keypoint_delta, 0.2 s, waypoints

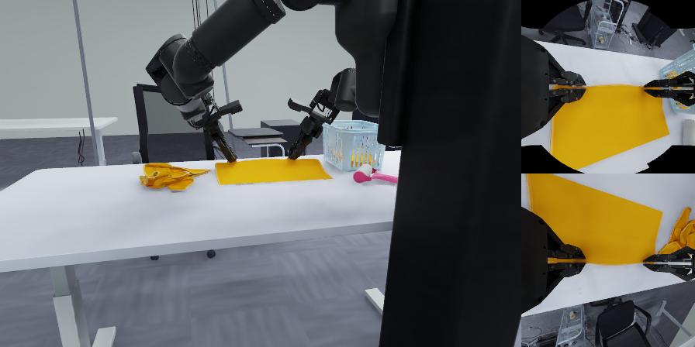R 119 274 1229, -48 85 21, -16 -32 93, 9. L -107 278 1191, 41 84 36, 15 32 -93, 9. Camera 324, 0 27 96, 100 0 0

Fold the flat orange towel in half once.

R501488499505509476496490526 L500487498503510475495493525
